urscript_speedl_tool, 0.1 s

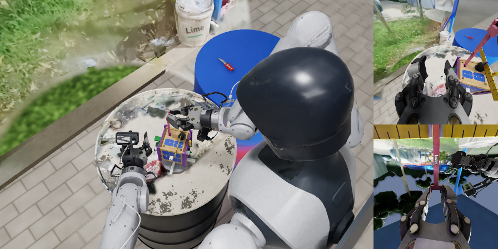R -50 889 570, -94 26 24, -25 0 -97, 26. L -164 956 533, -2 18 98, 100 0 2, 41. Camera 1192, 0 86 52, 100 0 0

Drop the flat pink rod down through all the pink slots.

speedl(in_tool([0.011, 0.000, 0.005, 0.00, 0.00, -0.04]), a=5) # right
rq_move(255) # right
speedl(in_tool([0.000, 0.000, 0.000, 0.00, 0.00, 0.00]), a=5) # left
rq_move(166) # left
